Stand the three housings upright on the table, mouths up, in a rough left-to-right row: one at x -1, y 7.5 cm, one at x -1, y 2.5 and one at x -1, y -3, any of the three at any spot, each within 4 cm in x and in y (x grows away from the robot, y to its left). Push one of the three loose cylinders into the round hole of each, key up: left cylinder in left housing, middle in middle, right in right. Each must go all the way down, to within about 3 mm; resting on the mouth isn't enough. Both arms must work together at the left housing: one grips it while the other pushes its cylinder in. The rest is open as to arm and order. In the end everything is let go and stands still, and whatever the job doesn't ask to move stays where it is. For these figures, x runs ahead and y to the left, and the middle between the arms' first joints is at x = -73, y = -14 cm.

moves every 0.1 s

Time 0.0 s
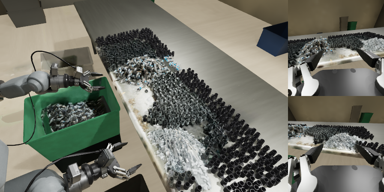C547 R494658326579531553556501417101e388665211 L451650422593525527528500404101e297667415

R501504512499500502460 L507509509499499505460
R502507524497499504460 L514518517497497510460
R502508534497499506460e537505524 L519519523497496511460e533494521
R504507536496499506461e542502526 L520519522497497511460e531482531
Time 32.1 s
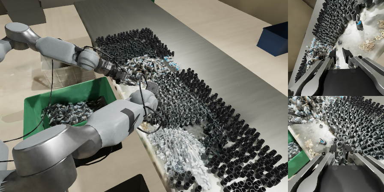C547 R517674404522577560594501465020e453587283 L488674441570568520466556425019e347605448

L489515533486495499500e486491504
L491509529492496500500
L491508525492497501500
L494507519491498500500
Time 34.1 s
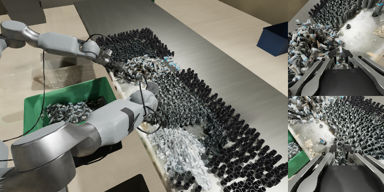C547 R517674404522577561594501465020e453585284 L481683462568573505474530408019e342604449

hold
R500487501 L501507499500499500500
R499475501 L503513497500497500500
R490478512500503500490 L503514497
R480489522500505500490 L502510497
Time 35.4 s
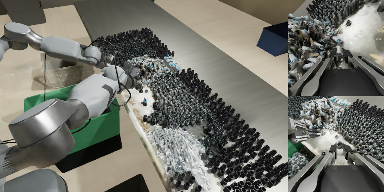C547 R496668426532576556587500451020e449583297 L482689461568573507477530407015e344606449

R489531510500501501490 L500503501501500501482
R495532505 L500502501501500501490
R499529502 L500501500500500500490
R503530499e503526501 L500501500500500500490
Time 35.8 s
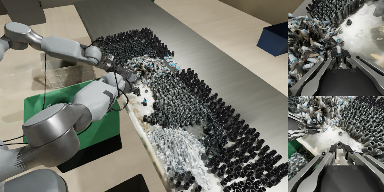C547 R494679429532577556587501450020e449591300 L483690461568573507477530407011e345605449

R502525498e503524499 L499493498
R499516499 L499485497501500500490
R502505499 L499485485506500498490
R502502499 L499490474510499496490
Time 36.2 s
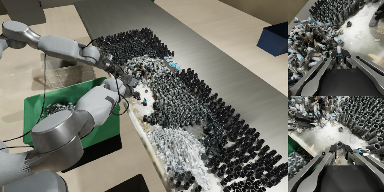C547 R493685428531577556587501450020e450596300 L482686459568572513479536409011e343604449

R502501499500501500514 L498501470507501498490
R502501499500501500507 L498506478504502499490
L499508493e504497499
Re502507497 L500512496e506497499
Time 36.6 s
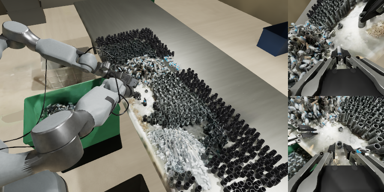C547 R494685428532577556586501450027e450596300 L481689452570570516479541412011e343604449

R498491495e504502490 L501505500
R495483490
R496470493 L500501501500500500514
R499464496
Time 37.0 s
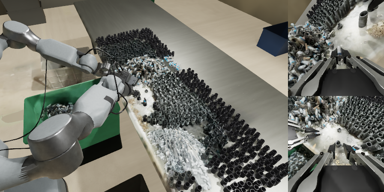C547 R493677425532577555586501449027e452594295 L481689452570569516479542412016e343604449

R502472499
R514486492504504497500 L498502498
R525495484507509495500 L497502497
R520500484505507496500 L497502497e502494500
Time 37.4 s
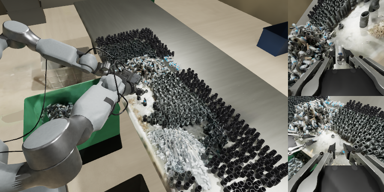C547 R500671421540572558582501442027e453593289 L481689453570569516479542412023e343603449

R517501486504506496500 L495496498499499501510e499491500
R524500484506508495500e505519482 L493490498499498501510
R523502484505508495500e505521483 L495488499499499500507
R521507485505508496500 L501489502496494499500
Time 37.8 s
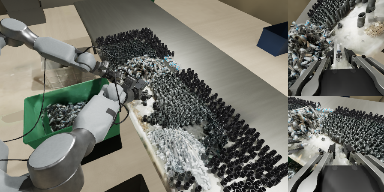C547 R509671415550565557575500434027e455598284 L479688452569571516480540411032e342601450

R521507487506507495500 L505491503493489498500
R518508486504506496500 L507492501495492498500
R507515493 L506495501495492499500
R499518500 L507494505494489498500
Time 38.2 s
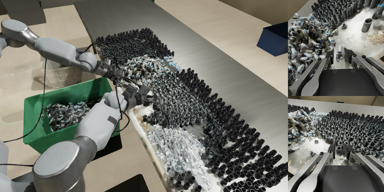C547 R516674411557559557570501429027e455603282 L480686453566572520495531405032e343602449

R499518499e500517500 L508493505495491498500e508495498
R500509499e500513498 L508494505494490498500e509494498
R501502499 L509492508493487497500
R502498500 L510492508492486497500
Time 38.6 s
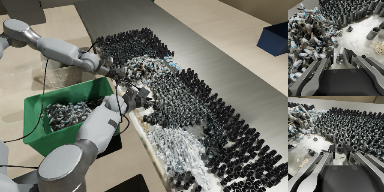C547 R515678411557559557570501429027e455606282 L482686455564573523512520403032e346602448

R502499499 L511493506492485497500
L510493506492486497500
L510494505492487497500
L508494507495490497500
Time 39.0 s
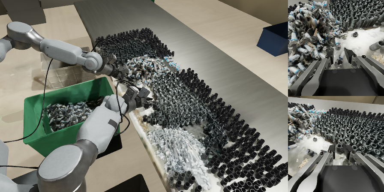C547 R515678411557559557570501429027e455606282 L484685456561575526530508405032e350604447

L508494505495491497500e508497498
L507494506494488497500e509497497
L507492507497491498500
L506493504499496498500
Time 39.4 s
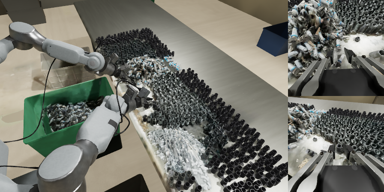C547 R515678411557559557570501429027e455607281 L486685457559575528541502409032e353604447

Re500505498 L503494504
Re500505498 L502496503
L502496502
L502496502
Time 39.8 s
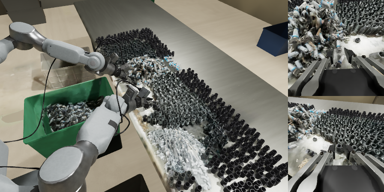C547 R516678411557559557570501429027e455608281 L486685458560575529542501409032e353604447

L501497502
L501498501
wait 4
L502505501
L505512502
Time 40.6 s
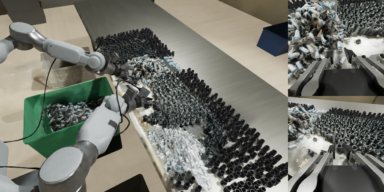C547 R515678411557559557570501429027e455608281 L487685459560574530543501410032e354605446

L504514501
L502513500
L501510500
L501510499
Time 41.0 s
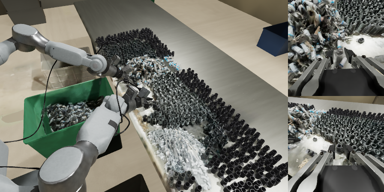C547 R515678411557559557570501429027e455608281 L488689460560574530543501410032e355606446

L501507499
L500504498
L501502498500501500468
L500502498500501500468
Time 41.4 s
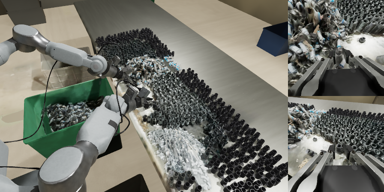C547 R515678411557559557570501429027e455608281 L488690460560574530543501410021e356607446

L500502498500501500479
L500502497499501500481
L500502498499500500481
L499502499500500501481
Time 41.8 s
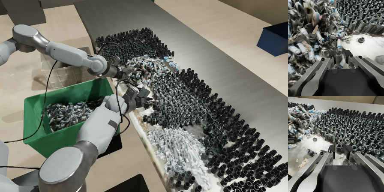C547 R515678411557559557570501429027e455608281 L489690459560574529543501410020e356606446

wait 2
L499493498501501501490
L500484496502502501490
L503476486506507501490
L506470479509511501490
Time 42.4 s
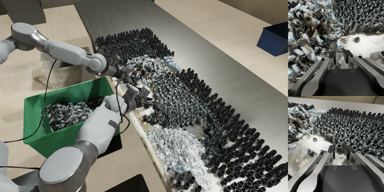C547 R515678411557559557570501429027e455608281 L488686457560575529539505408020e355604446

L507471473510513502490
L508471474511513502490
L508473475510511502490
L506476478508510501490e507477496
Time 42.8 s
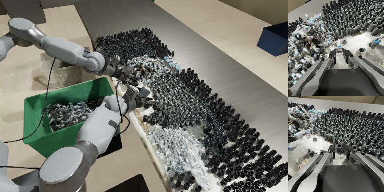C547 R515678411557559557570501429027e455608281 L490677446561573529521520404020e357599445

L504484488520523507490e508468494
L503491497532536513490
L500496501534538515490
L500496503534538515490
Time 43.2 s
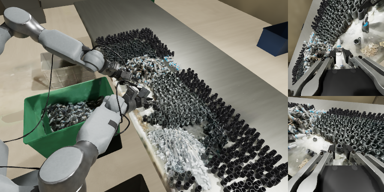C547 R515678411557559557570501429027e455608281 L491674441563572529474555420020e361586442

L500495504534538515490e519452476
L501495504535538515490e521452472
L499495507536538515490
L499496506535538515490
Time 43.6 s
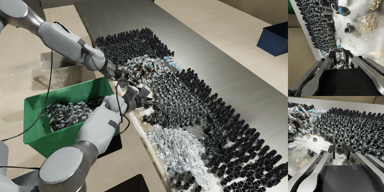C547 R515678411557559557570501429027e455608281 L491675441564571529427568493020e370567430

L499496505535538515490
L500496504535538515490
L499496504535538516490
L499496504535538516490e514484474
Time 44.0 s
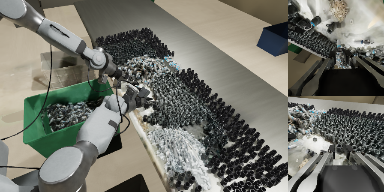C547 R515678411557559557570501429027e455608281 L490676441564572528429541558020e377558418

L503493494524526510490e507490484
L504493483513513505490
L504493476509511503490
L503494479508509503490e500496496
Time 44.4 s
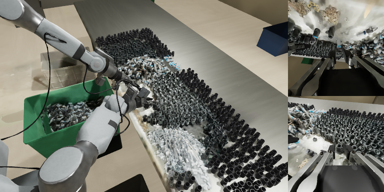C547 R515678411557559557570501429027e455608281 L491674436564571529448513584020e381554411

L503494484507507502490e498499502
L503496486503505501490
L501498488503504501490
L502497490504504501490
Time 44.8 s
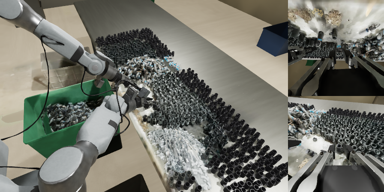C547 R515678411557559557570501429027e455608281 L491674432565570529453507588020e381554411

L502496491503504501490e496503507
L502495494503503501490e494504512
L501498491502503501490
L501499488502504502490
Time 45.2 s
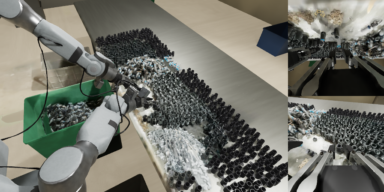C547 R515678411557559557570501429027e455608281 L492673428565570529458502591020e380555413

L500498492502503501490
L501496497e496503507
L501497499e496504508
hold
